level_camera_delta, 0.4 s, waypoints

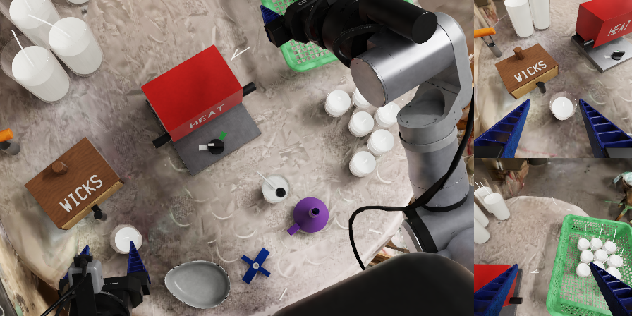R 86 790 424, -44 59 67, 83 0 55, 103. L -211 925 36, -8 55 83, 100 0 9, 72. Camera 1044, 0 98 20, 100 0 0

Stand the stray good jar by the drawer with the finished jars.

L511542477492503499499
